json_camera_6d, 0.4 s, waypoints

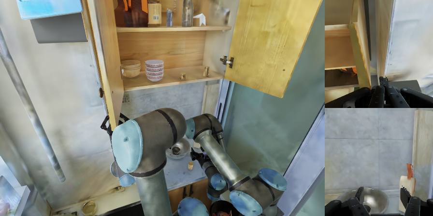R 248 295 1134, -19 -39 90, 98 -10 17, 66. L -220 -1 682, -28 -95 14, -90 21 -38, 1. Camera 1055, 0 -87 -49
{"right": {"position": [0.248, 0.295, 1.134], "rotation": [-0.021, -0.916, -0.401, 0.981, -0.096, 0.168], "gripper": 0.066}, "left": {"position": [-0.220, -0.001, 0.682], "rotation": [-0.330, 0.232, 0.915, -0.901, 0.212, -0.379], "gripper": 0.001}}

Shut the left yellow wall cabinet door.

{"right": {"position": [0.248, 0.308, 1.139], "rotation": [-0.021, -0.916, -0.400, 0.981, -0.096, 0.169], "gripper": 0.066}, "left": {"position": [-0.195, -0.003, 0.686], "rotation": [-0.331, 0.232, 0.915, -0.900, 0.213, -0.380], "gripper": 0.001}}
